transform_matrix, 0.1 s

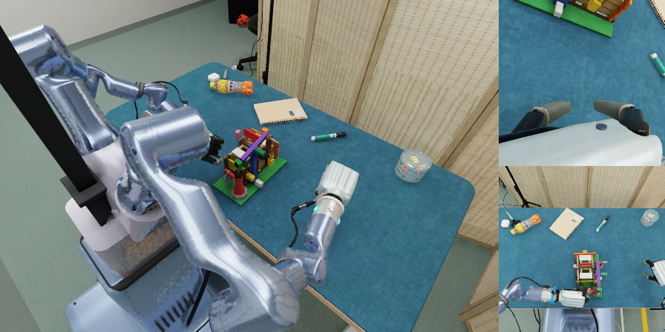R 378 -322 164, 29 50 -82, 89 18 42, 27, tips -6 72 133, -4 122 140, -12 86 85, -30 85 81, -49 91 78. L 268 -23 132, 50 -47 -73, -43 -87 26, 10, tips -8 77 132, -6 113 138, 5 86 86, 23 87 81, 41 93 79. Camera -130 -521 780, 49 47 -73, 68 -73 0
right matrix: -0.358 0.888 0.288 0.378 0.850 0.182 0.495 -0.322 0.388 0.422 -0.820 0.164; gripper: 0.027; thumb: -0.006 0.072 0.133; index: -0.004 0.122 0.140; middle: -0.012 0.086 0.085; ring: -0.030 0.085 0.081; little: -0.049 0.091 0.078
left matrix: 0.752 -0.426 0.504 0.268 -0.178 -0.866 -0.467 -0.023 0.635 0.261 -0.727 0.132; gripper: 0.010; thumb: -0.008 0.077 0.132; index: -0.006 0.113 0.138; middle: 0.005 0.086 0.086; ring: 0.023 0.087 0.081; little: 0.041 0.093 0.079

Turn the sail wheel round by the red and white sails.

right matrix: -0.357 0.889 0.288 0.378 0.850 0.181 0.494 -0.322 0.387 0.421 -0.820 0.164; gripper: 0.030; index: -0.004 0.121 0.140
left matrix: 0.823 -0.281 0.493 0.285 -0.042 -0.897 -0.440 -0.024 0.566 0.342 -0.750 0.142; gripper: 0.000; thumb: -0.008 0.081 0.130; index: -0.006 0.109 0.136
